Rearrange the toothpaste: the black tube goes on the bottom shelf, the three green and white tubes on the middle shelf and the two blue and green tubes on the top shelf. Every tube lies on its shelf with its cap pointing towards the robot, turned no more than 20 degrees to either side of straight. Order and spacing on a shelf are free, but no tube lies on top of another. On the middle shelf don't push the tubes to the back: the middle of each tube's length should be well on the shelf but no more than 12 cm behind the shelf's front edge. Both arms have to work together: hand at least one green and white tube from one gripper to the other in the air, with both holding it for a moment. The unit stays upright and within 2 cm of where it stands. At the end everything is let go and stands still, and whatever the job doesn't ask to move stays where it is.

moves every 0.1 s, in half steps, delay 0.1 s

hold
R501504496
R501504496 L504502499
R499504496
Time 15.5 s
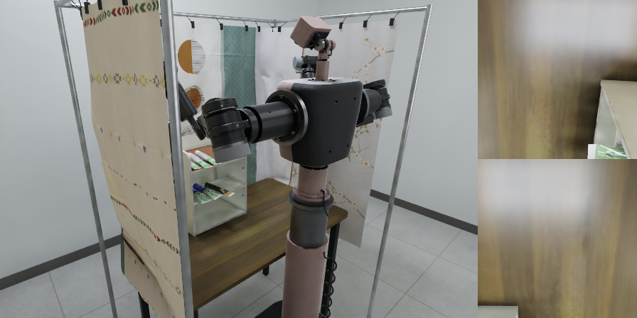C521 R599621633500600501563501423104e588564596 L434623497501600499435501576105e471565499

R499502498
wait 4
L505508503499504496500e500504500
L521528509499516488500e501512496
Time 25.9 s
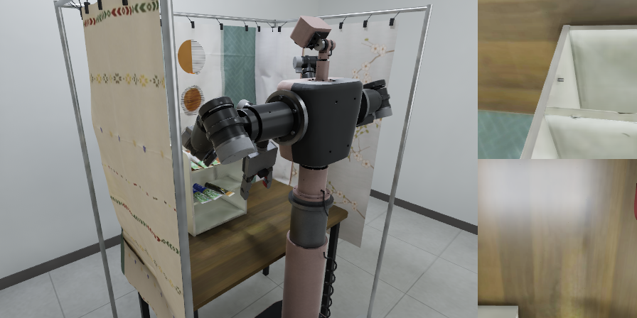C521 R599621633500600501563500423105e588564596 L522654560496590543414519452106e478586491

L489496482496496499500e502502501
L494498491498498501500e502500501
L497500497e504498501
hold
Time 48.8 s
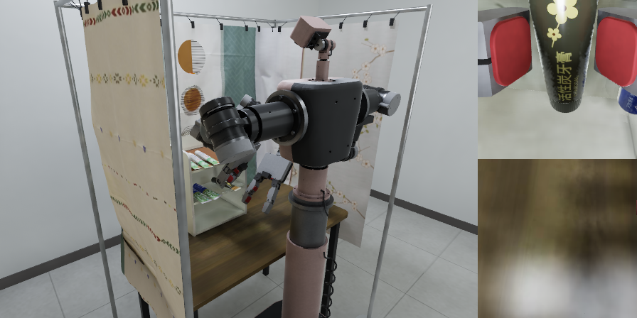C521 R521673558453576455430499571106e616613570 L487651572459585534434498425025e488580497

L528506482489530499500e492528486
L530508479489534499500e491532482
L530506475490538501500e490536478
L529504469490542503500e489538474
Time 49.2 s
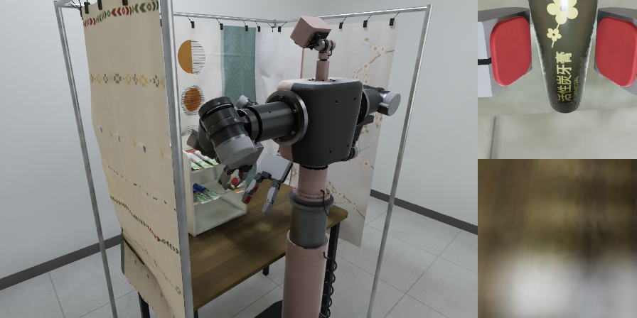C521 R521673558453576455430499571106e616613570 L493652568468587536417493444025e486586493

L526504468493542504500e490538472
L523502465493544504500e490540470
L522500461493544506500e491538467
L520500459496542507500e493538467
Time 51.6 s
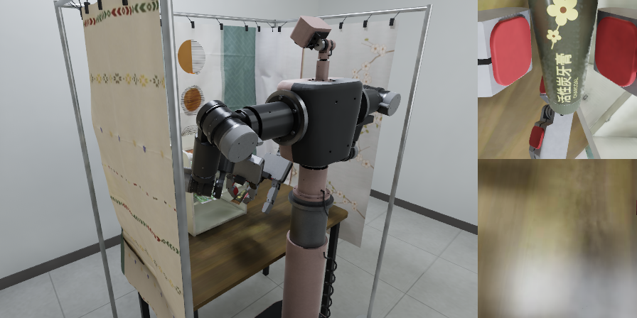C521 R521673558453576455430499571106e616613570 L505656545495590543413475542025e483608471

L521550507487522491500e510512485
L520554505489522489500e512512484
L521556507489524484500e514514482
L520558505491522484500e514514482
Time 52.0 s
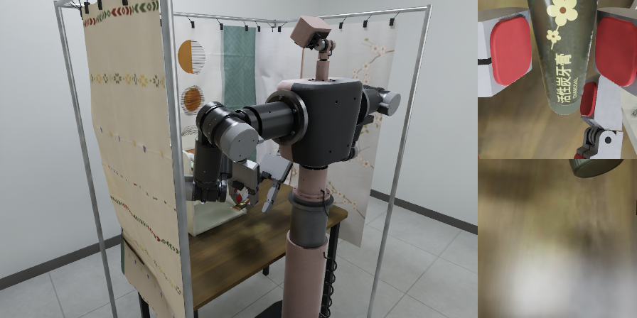C521 R521673558453576455430499571106e616613570 L510666547508593535420485559025e486610468

L518556505495520483500e511514480
L516556504499518482500e511514480
L512552505502514483500e511512480
L507548504502512485500e510510485
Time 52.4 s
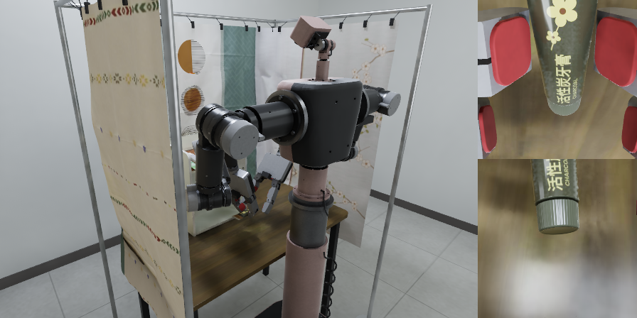C521 R521673558453576455430499571106e616613570 L513678549525592531430495571025e488613465

L503544503503510487500e509508487
L501538502503508489500e507508488
L498532501504504491500e507506488
L498524501504502493500e505506488
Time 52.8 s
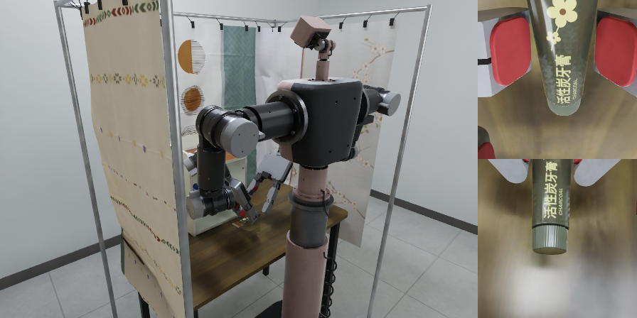C521 R521673558453576455430499571106e616613570 L514686550535588531435499576025e490615462

L498514499e502504493
L499506498e499500498
hold
hold
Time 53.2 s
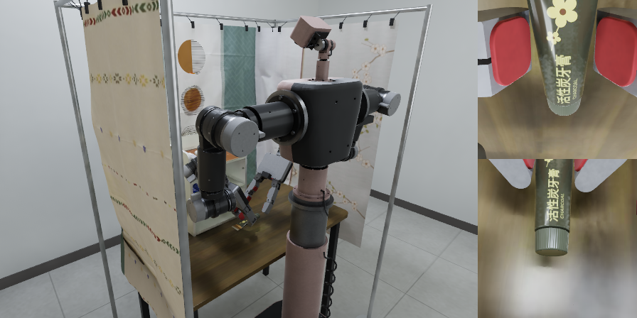C521 R521673558453576455430499571106e616613570 L514688550538587532436500576025e490615461

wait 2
R498510501
R498520499
R501524498
R501516498
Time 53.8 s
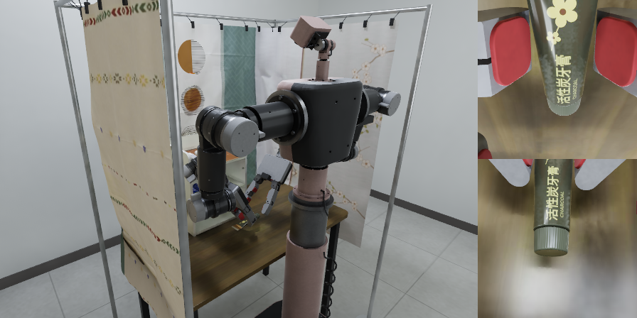C521 R521676557453576455430499571106e616613570 L514688550538587532436500576025e490615461

R500514500
R500516500
R499516498
R499514498
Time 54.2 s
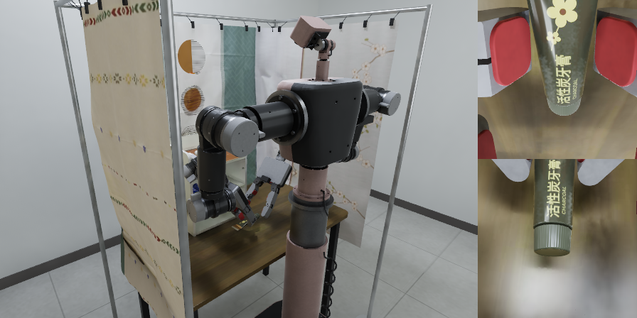C521 R521678557453576455430499571106e617613569 L514688550538587532436500576025e490615461

R499512498
R500508500
R500508500
R500510500
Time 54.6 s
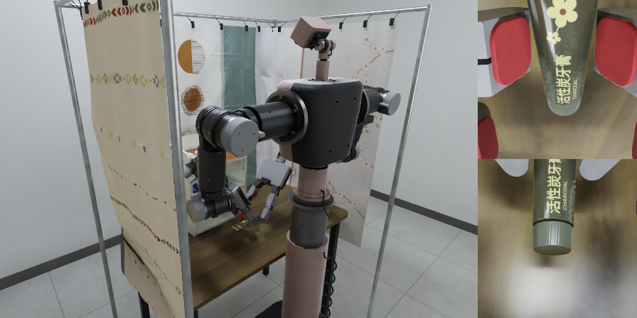C521 R521681557453576455430499571106e617614569 L514688550538587532436500576025e490615461

R502510499
R502508499
R500508500
R500506500
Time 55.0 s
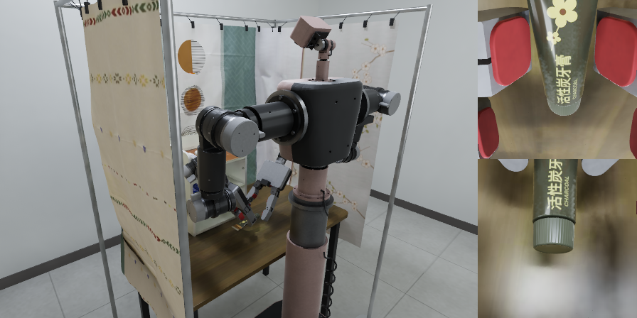C521 R521682557453576454430499571106e617614568 L514688550538587532436500576025e490615461

R500506500
R500506500
R500504500
R500504500
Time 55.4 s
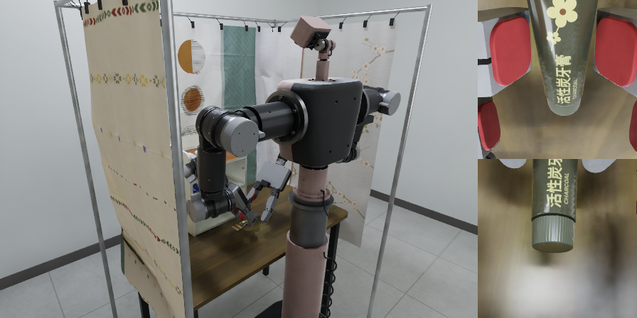C521 R520684557453575454430499571106e617614568 L514688550538587532436500576025e490615461

R500506500
R500506500
R502504499
R502504499
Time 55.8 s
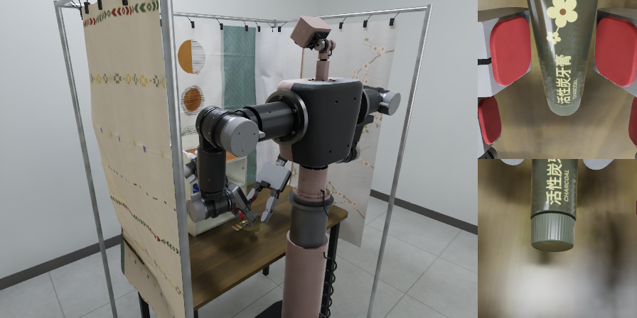C521 R520685556453575454430499571106e617614568 L514688550538587532436500576025e490615461

R500506500
R500506500
R500504500
R500504500
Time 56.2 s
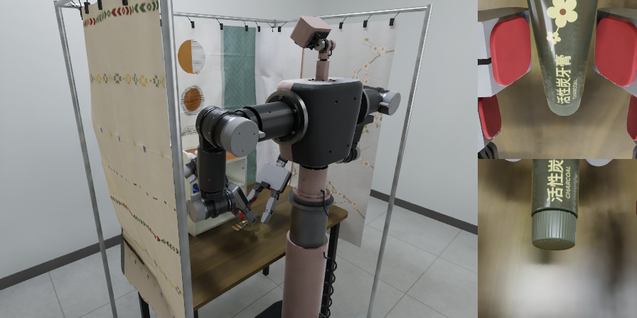C521 R521686556453575454430499571106e618614568 L514688550538587532436500576025e490615461

hold
hold
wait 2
R501504502
R501506502
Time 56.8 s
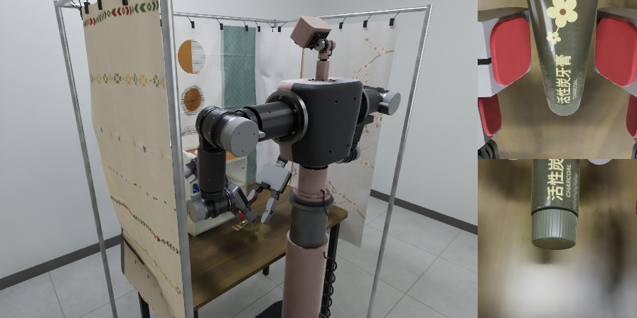C521 R521686556453575454430499571106e618614568 L514688550538587532436500576025e490615461

R502506501
R502506501500502500500
R501506502
R501506502498500501460
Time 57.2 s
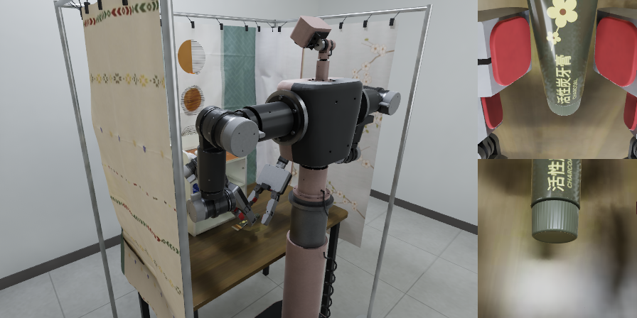C521 R521688557453576455430499572106e618614568 L514688550538587532436500576025e490615461

R501504502498500501460
R502504501500500500464
R501504502500500500460
R501506502
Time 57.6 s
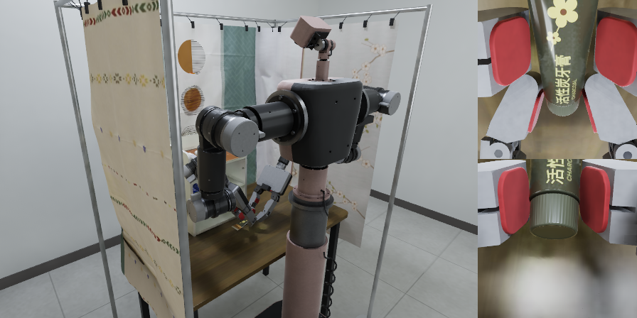C521 R521689557453575454430500572025e618614568 L514688551538587533435500576025e490615461

R501504502
R501504502500500500494
hold
R502500499500500500505
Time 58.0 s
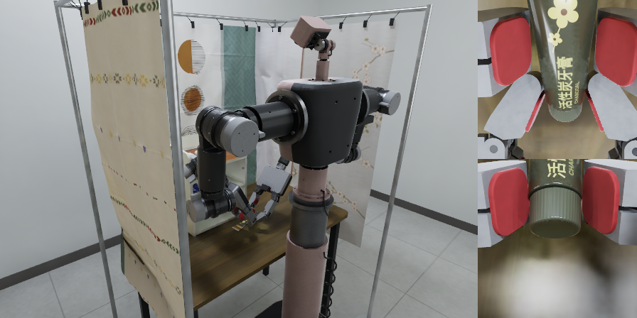C521 R521689557452575454430500572021e618614568 L514688550538587532435500576025e490615461

hold
hold
hold
hold
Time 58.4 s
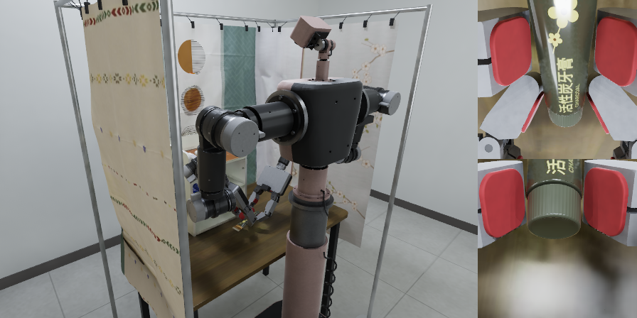C521 R521689557452575454430499572023e618614568 L514688550538587532435500576025e490615461

R500500500
R498502499
hold
R499502498
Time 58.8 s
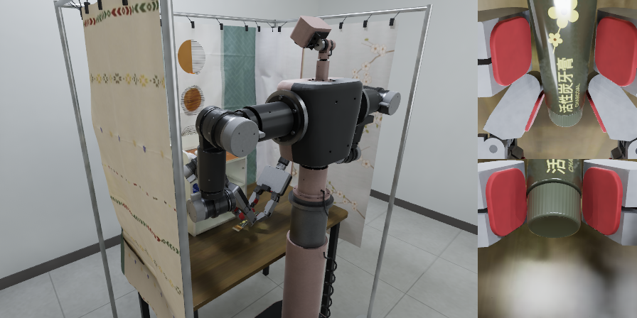C521 R521689557452575454430500572023e618614568 L514688550538587532435500576025e490615461

R499502498
R498502499
hold
hold
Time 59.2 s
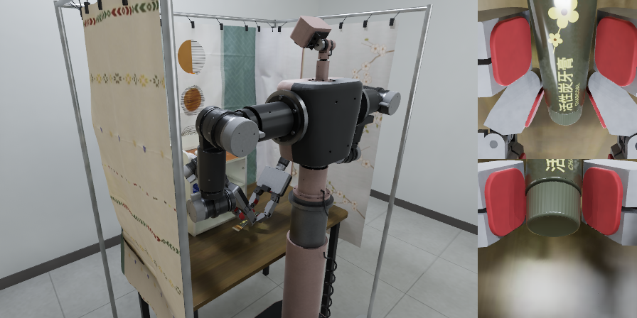C521 R521690557452575454430500572023e618614568 L514688550538587532435500576025e490615461

hold
hold
hold
hold
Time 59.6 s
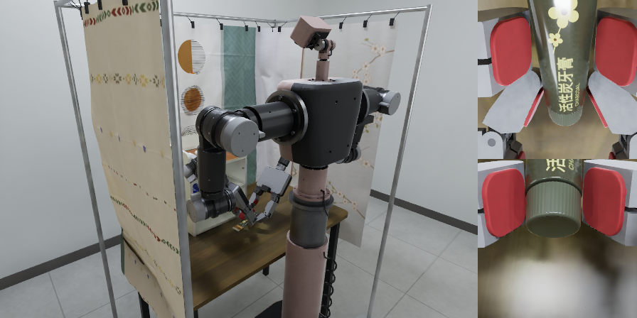C521 R521690557453575454430500572023e618614568 L514688550538587532436500576025e490615461

hold
hold
hold
hold
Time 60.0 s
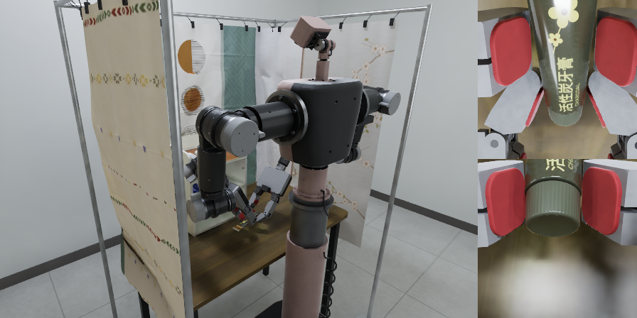C521 R521690557453575454430500572023e618614568 L514688550538587532436500576025e490615461

hold
hold
hold
hold
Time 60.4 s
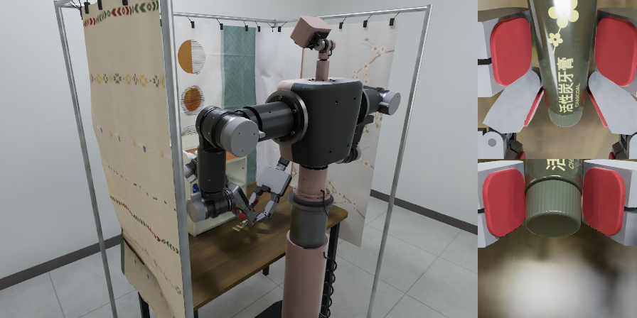C521 R521690557453575454430500572023e618614568 L514688550538587532436500576025e490615461

hold
hold
hold
hold
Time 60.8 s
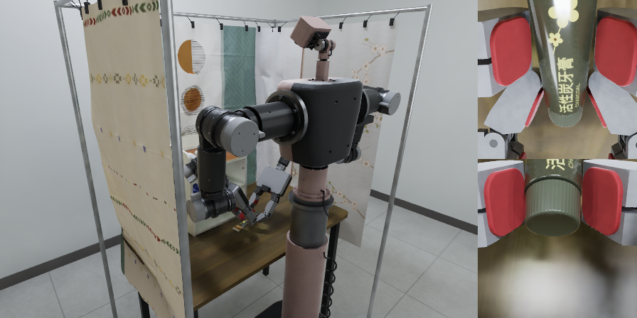C521 R521690557453575454430500572023e618614568 L514688550538587532436500576025e490615461

hold
hold
hold
hold
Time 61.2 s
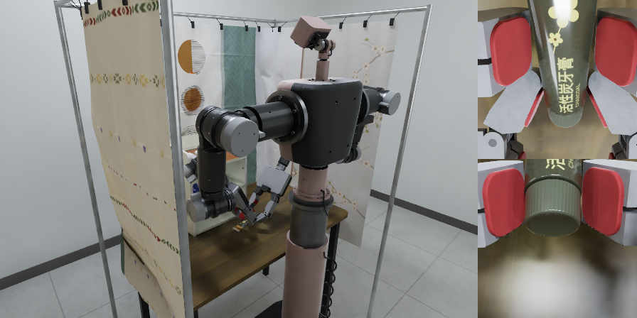C521 R521690557453575454430500572023e618614568 L514688550538587532436500576025e490615461

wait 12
L498496501
L496492499
L495488495500500500540
L492486494500500500540
L490480494500500500540
L490476492500500500540
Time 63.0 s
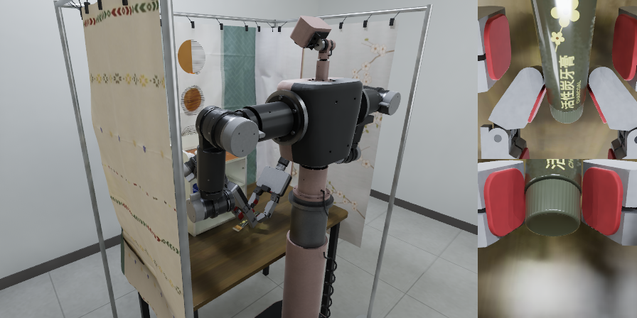C521 R521690557452575454430500572023e618614568 L513686549538587532436500577072e489615461

L492482494500500500527
L490482494500500500509
L490478492
L490482494
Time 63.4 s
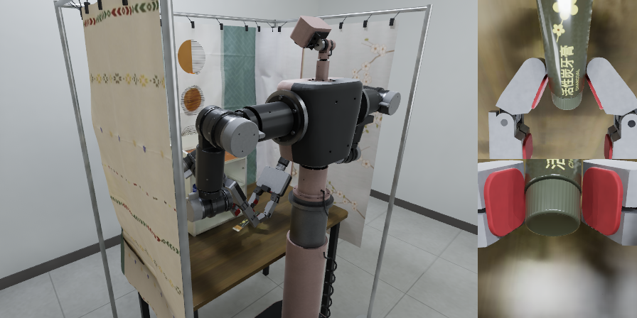C521 R521690557452575454430500572023e618614568 L511682547538587531436500577106e488615461

L490482494
L490476492
L490480494
L493492498
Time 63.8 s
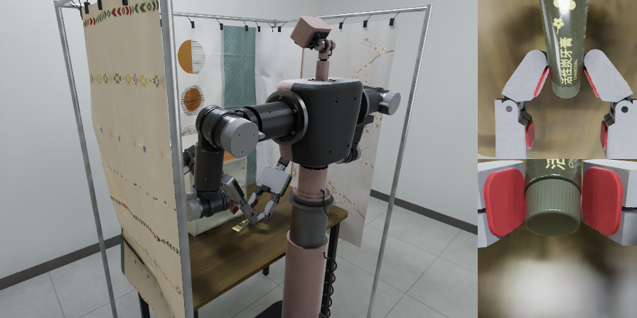C521 R521690557452575454430500572023e618614568 L509677545538587532436500577106e486615461

hold
hold
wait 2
L503492503e499498504
L508476512e497492518
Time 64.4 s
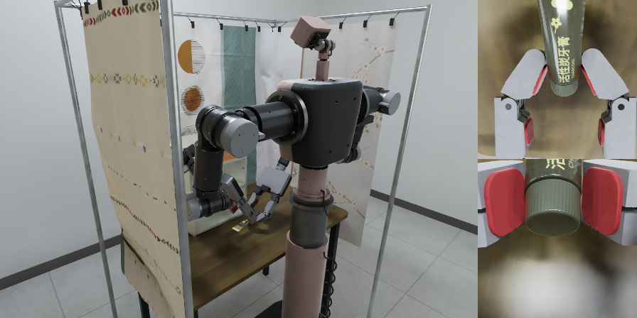C521 R521690557452575454430500572023e618614568 L508677545538587532436500577106e485614462

L515454523498498501500e492482538
L518432528497496503500e488470555
L519416530495496505500e487458568
L514406529494494510500e486446578
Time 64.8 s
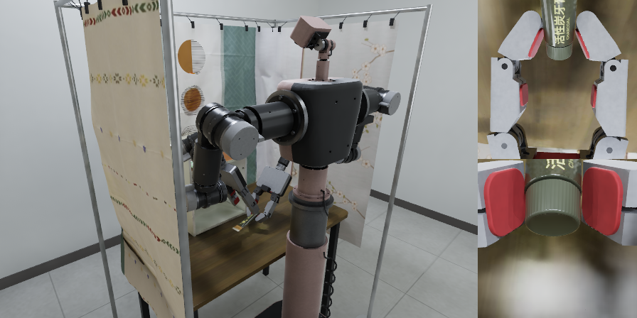C521 R521690557452575454430500572023e618614568 L511666550536588530433502575106e483610470

L508400523494492516500e487434580
L500398515495490520500e490424577
L489400507497486526500e495418572
L480404501500482529500e499414565
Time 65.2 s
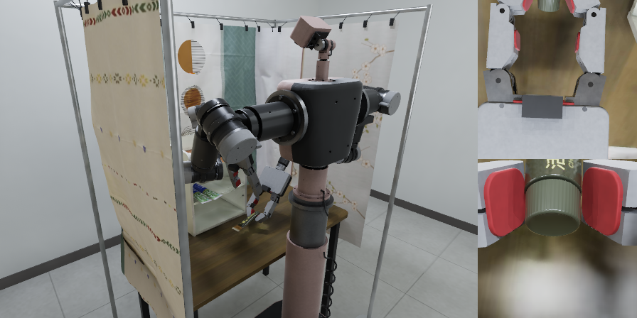C521 R521690557452575454430500572023e618614568 L512645553523593528427498569106e481596486

L470408496502480531500e505416555
L465416493504480530500e508420545
L465426493507480527500e510428535
L467438492509482525500e509440525
